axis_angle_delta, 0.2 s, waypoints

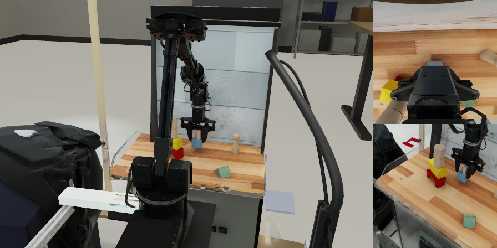R 351 -14 47, 3 0 -100, -6 -100 0, 30. Camera -488 -131 451, 90 16 -39, 18 -98 1

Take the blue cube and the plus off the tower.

position: -0.1 -0.1 -1.3; rotation: 0.01 0.16 0.99 1.3; gripper: 0.0
